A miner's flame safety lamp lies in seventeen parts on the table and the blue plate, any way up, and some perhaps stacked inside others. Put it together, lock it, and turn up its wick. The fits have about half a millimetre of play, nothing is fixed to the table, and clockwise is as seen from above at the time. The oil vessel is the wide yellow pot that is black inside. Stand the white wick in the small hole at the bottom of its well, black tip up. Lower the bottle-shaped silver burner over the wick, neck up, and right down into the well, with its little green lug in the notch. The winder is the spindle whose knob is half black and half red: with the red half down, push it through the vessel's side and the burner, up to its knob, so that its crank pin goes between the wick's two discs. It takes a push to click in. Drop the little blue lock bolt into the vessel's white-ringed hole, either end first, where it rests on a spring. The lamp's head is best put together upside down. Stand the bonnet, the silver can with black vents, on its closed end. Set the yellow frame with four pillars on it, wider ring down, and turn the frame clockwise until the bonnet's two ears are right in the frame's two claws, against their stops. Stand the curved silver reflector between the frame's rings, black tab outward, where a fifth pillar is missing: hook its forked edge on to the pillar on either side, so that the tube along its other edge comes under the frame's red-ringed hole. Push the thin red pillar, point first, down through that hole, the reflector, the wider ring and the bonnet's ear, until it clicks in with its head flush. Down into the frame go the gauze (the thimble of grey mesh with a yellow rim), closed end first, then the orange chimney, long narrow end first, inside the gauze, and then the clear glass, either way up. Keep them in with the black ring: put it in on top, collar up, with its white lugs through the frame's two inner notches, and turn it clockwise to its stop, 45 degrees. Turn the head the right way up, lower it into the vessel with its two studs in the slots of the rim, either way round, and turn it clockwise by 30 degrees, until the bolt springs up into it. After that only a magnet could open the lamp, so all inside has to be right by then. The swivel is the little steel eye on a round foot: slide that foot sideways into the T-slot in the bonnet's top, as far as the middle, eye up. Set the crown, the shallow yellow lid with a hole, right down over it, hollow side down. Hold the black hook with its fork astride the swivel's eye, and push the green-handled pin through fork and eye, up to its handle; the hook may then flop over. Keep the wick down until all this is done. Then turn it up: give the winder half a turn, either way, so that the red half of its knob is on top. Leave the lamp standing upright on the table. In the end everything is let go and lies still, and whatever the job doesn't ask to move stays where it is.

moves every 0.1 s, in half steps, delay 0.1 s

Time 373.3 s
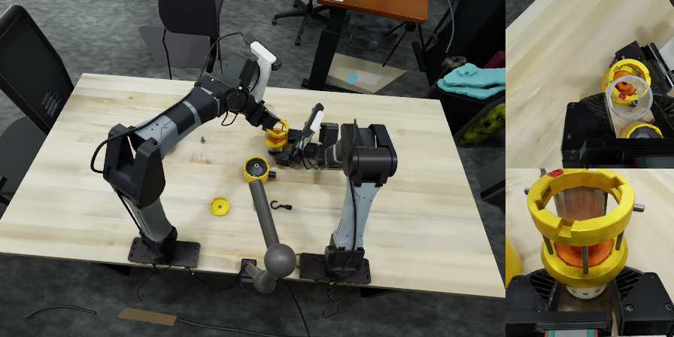C561 R525710393416535541544500590056 L520666391554573541559501419052

L540488501504512498500
L523500506504506498500
L519506511
L517508509504504498500
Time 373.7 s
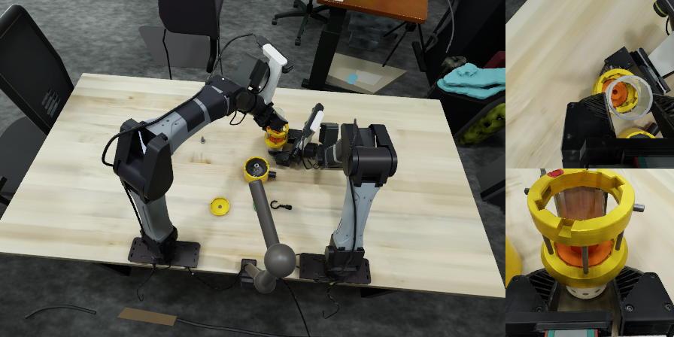C561 R525710393416535541544500590056 L526667391556574538554501416052

L512516503
L510522499498502502500
L508524499
L508520501
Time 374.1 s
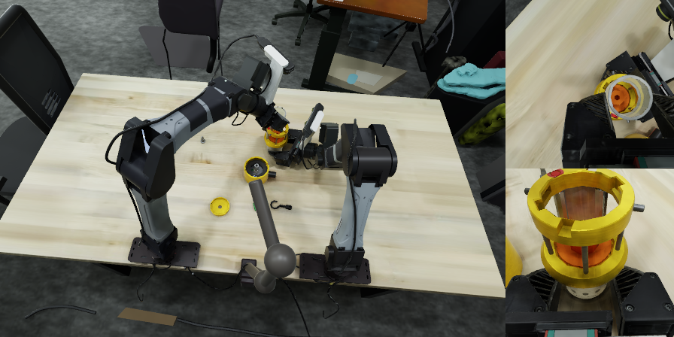C561 R525710393416535541544500590056 L527669392557573538554501416052

L506520504500500502500
L506520502
L504514502
L504508500
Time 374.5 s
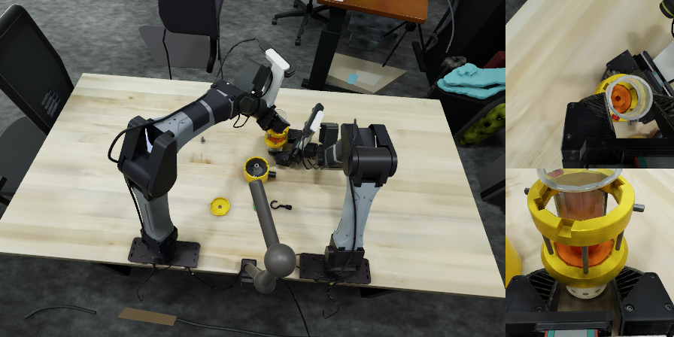C561 R525710393416535541544500590056 L528672392556574538554502416052

L504504502
L504502502
L504502502
L504502500
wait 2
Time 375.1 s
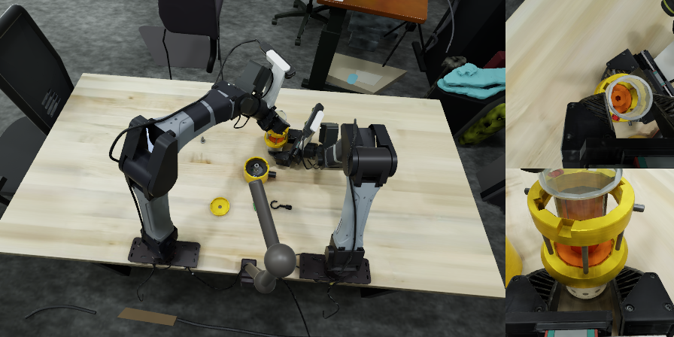C561 R525710393416535541544500590056 L528673392556574538554502416052

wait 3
L502504500498500502500
L504510500
L504510500
hold
